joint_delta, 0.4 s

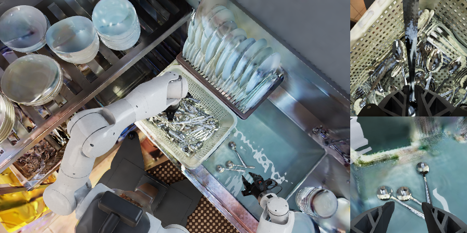R joints 23 9 -45 -90 43 10 51, 353 -427 181, 38 45 -81, 77 -64 0, 36. L joints -45 -97 70 -72 76 -46 59, 448 40 337, -9 1 -100, 89 45 -8, 5. Camera 233 -88 1367, 19 9 -98, 45 -89 0

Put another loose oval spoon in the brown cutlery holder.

R500500500500500500500501 L482504535500533543545495
